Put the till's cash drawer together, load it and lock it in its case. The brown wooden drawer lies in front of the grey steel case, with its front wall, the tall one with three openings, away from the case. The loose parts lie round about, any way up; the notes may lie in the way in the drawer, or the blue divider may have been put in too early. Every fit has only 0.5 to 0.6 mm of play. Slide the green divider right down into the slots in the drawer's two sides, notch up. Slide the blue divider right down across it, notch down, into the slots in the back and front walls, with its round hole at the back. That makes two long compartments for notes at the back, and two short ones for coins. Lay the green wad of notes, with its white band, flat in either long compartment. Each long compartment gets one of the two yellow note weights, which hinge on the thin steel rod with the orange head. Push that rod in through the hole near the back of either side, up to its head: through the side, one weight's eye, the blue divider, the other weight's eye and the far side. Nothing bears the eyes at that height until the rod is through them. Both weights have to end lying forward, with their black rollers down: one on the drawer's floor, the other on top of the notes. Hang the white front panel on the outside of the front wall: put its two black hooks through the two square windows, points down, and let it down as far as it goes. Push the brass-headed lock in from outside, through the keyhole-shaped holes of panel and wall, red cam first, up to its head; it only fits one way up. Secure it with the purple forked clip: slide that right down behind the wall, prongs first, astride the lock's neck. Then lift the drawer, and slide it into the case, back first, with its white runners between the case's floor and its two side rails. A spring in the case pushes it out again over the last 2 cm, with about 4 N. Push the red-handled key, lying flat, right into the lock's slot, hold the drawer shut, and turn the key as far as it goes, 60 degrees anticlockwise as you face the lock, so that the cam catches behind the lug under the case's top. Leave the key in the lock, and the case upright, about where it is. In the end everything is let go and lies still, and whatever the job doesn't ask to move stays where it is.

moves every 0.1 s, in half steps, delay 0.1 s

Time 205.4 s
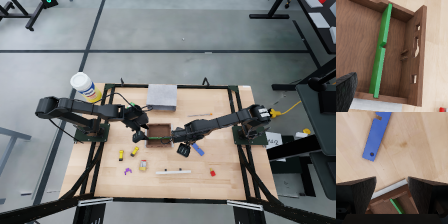C566 R531708298492600499454495411049 L476704306561574472516454412079

R570500477498538490500 L504488491489466513500
R570506477498536490500 L504490493490466511500
R571510475500534491500 L504490493490466511500
R546508485501522494500 L503494495493476505500
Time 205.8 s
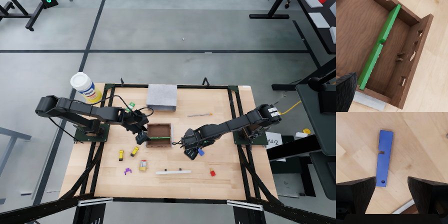C566 R545708293498600499433498426049 L476702304560578481539451422079

R525522490501512498500 L503494495496480504500
R516534495500506500500 L502494496496482504500
R519538494 L504492496495482502500
R513530496501504498500 L502496496495484502500
